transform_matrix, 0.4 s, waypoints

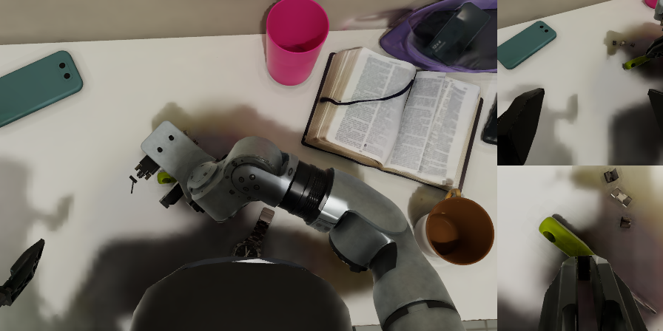R 252 94 44, 31 34 -89, 73 -69 -1, 8. L 153 281 189, 77 -30 -57, -34 -94 3, 82. Camera 112 9 721, 22 0 -98, 0 -100 0
right matrix: 0.615 0.726 0.307 0.252 0.645 -0.687 0.335 0.094 0.454 -0.008 -0.891 0.044; gripper: 0.008
left matrix: 0.544 -0.344 0.765 0.153 -0.175 -0.938 -0.298 0.281 0.821 0.028 -0.571 0.189; gripper: 0.082

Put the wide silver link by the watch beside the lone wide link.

right matrix: 0.685 0.621 0.381 0.296 0.541 -0.784 0.304 0.117 0.488 -0.002 -0.873 0.035; gripper: 0.000
left matrix: 0.544 -0.344 0.765 0.153 -0.176 -0.938 -0.298 0.281 0.821 0.027 -0.571 0.189
